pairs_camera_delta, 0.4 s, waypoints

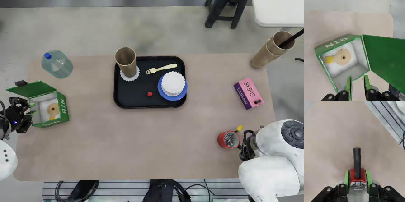R 377 190 755, 12 34 93, -65 74 -19, 33. L -469 30 734, 0 -26 96, -2 -96 -26, 26. Camera 875, -1 -25 -97

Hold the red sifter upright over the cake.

R: position x=+5 y=+13 z=+36 rotation rx=+0.2 ry=+0.0 rz=-0.1 grip=+1 | L: position x=+0 y=+0 z=+0 grip=-1
